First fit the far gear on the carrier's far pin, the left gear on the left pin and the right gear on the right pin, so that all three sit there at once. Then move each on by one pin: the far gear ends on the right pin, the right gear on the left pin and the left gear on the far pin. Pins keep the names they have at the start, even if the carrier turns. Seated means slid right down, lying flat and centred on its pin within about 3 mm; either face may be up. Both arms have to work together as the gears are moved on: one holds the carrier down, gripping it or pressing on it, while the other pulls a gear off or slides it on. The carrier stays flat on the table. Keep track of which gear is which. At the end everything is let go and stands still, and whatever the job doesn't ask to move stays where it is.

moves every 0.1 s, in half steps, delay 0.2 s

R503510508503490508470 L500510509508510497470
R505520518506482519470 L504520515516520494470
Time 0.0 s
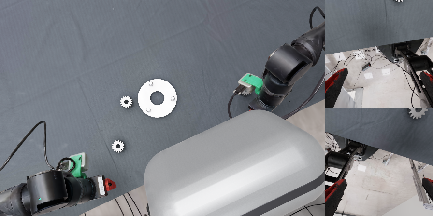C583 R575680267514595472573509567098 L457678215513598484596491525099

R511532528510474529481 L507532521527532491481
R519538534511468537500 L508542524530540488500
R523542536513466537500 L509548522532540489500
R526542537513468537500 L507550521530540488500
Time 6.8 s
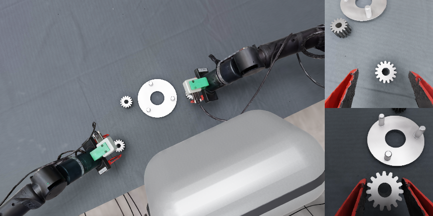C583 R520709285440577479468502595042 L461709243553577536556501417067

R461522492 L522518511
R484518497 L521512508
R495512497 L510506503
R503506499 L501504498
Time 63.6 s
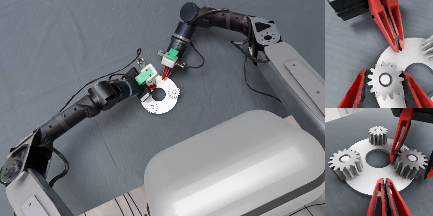C583 R504721301459542419411498545000 L493722301553577536556500417054

R505500503 L498476499
R503492504 L498454499
R500482504 L495430497
R497470505 L485418495
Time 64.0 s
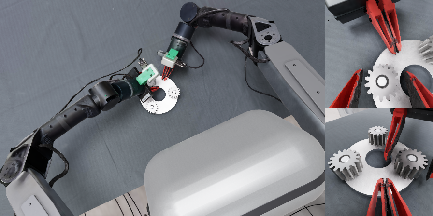C583 R504721301459543420411499545000 L495718300554576536556500417055

R501456516 L469428463
R507444528 L456442436
R518422551498502504540 L442456418
R523406567498500504540 L437462416498496504500
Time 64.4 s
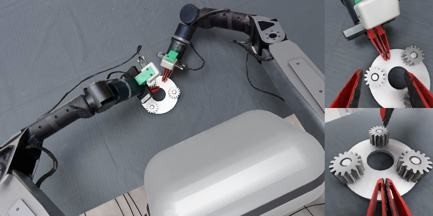C583 R505720300460545420411500545000 L494704294555575536555500416055

R528406574498500504540 L447472436498494504500
R525414572500502504526 L458484459498494504500
R518432555500502504513 L473494482
R511442541 L486498493
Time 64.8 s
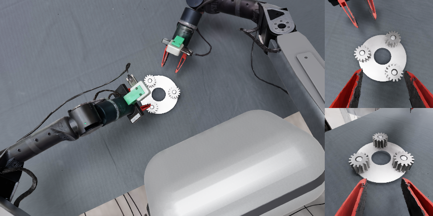C583 R510709310460545420411501545051 L487699281554576536556499417055

R502456523 L490498497
R497462514 L494498499
R497464512 L494500499
R496464509 L494500499
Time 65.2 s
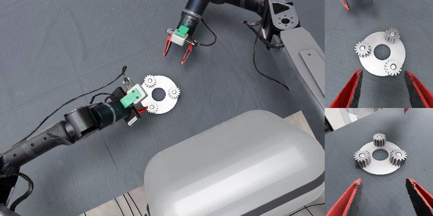C583 R512707314460546421411500545055 L486699280554576536556500417055

R497464510 L496500500
R497464512
R497474510
R498486504
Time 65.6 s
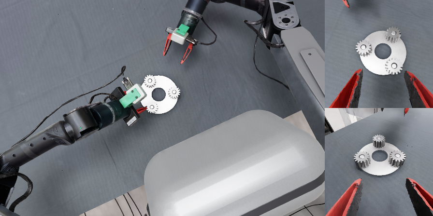C583 R512704315459545420411500545055 L485699280553576536557500418055

R500494500
hold
hold
hold
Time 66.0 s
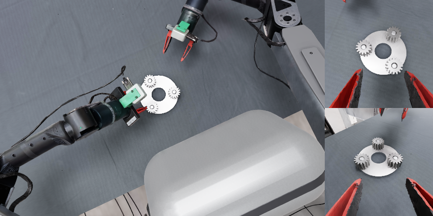C583 R512703316459544420411499546055 L485699280553576536557500418055

hold
hold
hold
hold
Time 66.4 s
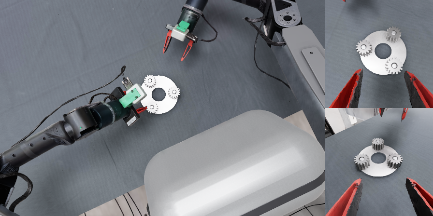C583 R512702316459544420411499545055 L485699280553576536557500418055

hold
hold
hold
hold
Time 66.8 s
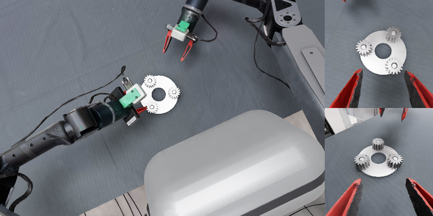C583 R512702316459544420411499545055 L485699280553576536557500418055

hold
hold
hold
hold
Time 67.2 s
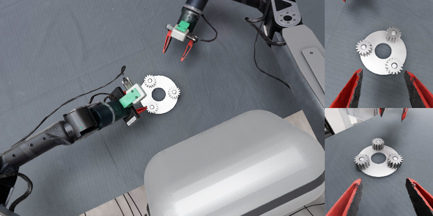C583 R512702316459544420411499545055 L485699280553576536557500418055

done
